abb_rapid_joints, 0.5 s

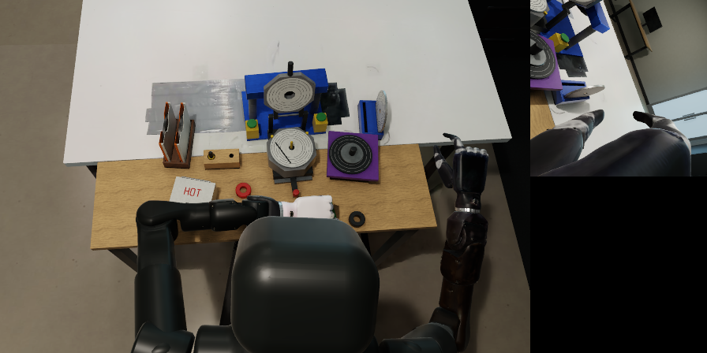R joints -16 -32 -16 -14 -40 4 11, 498 -355 246, 85 45 -28, 43 -29 85, 30, tips -19 82 182, -20 130 191, -27 87 128, -44 92 126, -64 97 121. L joints -58 23 -76 -5 57 -6 -6, 354 -111 56, 29 -35 -89, -14 -94 32, 31, tips -2 101 164, -4 156 169, 13 111 115, 30 104 112, 46 110 111. Camera -16 42 1180, 40 1 -92, 5 -100 1
T_ROB_R: MoveAbsJ [-15.8,-31.8,-16.3,-13.5,-40.1,4.4,10.9], vmax, fine, tool0;
T_ROB_R: g_MoveTo 29.6;
T_ROB_R: Set_thumb [-19.0,82.4,181.9];
T_ROB_R: Set_index [-19.7,130.2,190.8];
T_ROB_R: Set_middle [-26.7,86.8,127.7];
T_ROB_R: Set_ring [-44.2,92.0,125.5];
T_ROB_R: Set_little [-63.9,96.9,120.8];
T_ROB_L: MoveAbsJ [-58.2,22.6,-75.9,-5.1,57.3,-6.2,-6.1], vmax, fine, tool0;
T_ROB_L: g_MoveTo 31.3;
T_ROB_L: Set_thumb [-2.3,100.7,163.8];
T_ROB_L: Set_index [-3.7,155.6,168.7];
T_ROB_L: Set_middle [12.7,111.1,115.0];
T_ROB_L: Set_ring [29.8,104.4,112.1];
T_ROB_L: Set_little [45.8,109.8,111.5];

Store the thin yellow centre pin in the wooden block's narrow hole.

T_ROB_R: MoveAbsJ [-21.1,-16.4,-6.5,-18.2,-53.7,11.9,19.7], vmax, fine, tool0;
T_ROB_R: g_MoveTo 26.3;
T_ROB_R: Set_thumb [-19.0,82.7,181.9];
T_ROB_R: Set_index [-19.7,130.9,190.8];
T_ROB_L: MoveAbsJ [-54.3,34.9,-69.2,-18.0,54.4,1.2,-6.5], vmax, fine, tool0;
T_ROB_L: g_MoveTo 37.2;
T_ROB_L: Set_thumb [-2.3,101.3,163.6];
T_ROB_L: Set_index [-3.7,154.9,168.7];
